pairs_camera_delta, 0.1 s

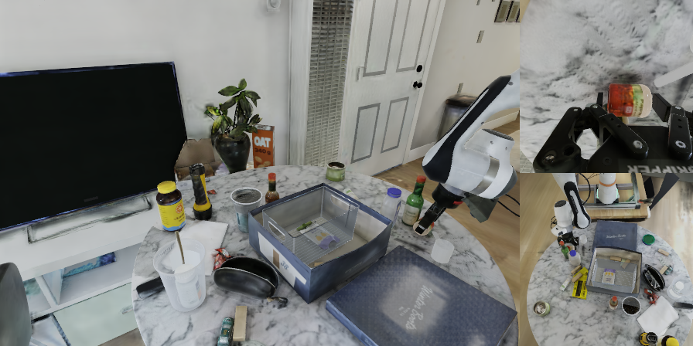R 524 170 884, -16 77 62, -74 32 -59, 72. Camera 587, -2 -89 -45

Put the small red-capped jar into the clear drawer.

rotation rx=+0.0 ry=-0.1 rz=+0.0 grip=-4
